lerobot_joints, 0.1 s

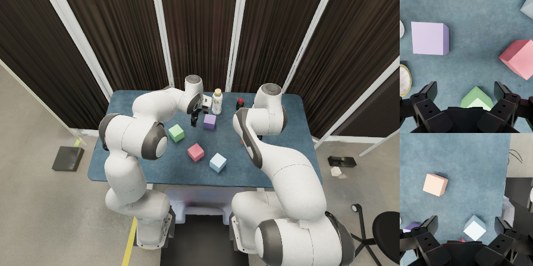R joints 1 -42 1 -152 0 113 45, 336 -240 320, 3 -1 -100, -100 -3 -3, 85. L joints -9 10 -12 -125 3 135 30, 517 48 170, 0 0 -100, -99 13 0, 85. Camera -195 -17 1216, 51 3 -86, 4 -100 -2
{"right_j1.pos": 1.0, "right_j2.pos": -41.5, "right_j3.pos": 1.1, "right_j4.pos": -152.4, "right_j5.pos": -0.1, "right_j6.pos": 112.6, "right_j7.pos": 45.2, "right_grip.pos": 100, "left_j1.pos": -8.8, "left_j2.pos": 10.3, "left_j3.pos": -12.4, "left_j4.pos": -124.8, "left_j5.pos": 2.7, "left_j6.pos": 135.0, "left_j7.pos": 29.7, "left_grip.pos": 100}

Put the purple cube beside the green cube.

{"right_j1.pos": 1.0, "right_j2.pos": -41.5, "right_j3.pos": 1.1, "right_j4.pos": -152.4, "right_j5.pos": -0.1, "right_j6.pos": 112.6, "right_j7.pos": 45.2, "right_grip.pos": 100, "left_j1.pos": -11.1, "left_j2.pos": 19.4, "left_j3.pos": -12.2, "left_j4.pos": -116.5, "left_j5.pos": 6.0, "left_j6.pos": 135.3, "left_j7.pos": 26.2, "left_grip.pos": 100}
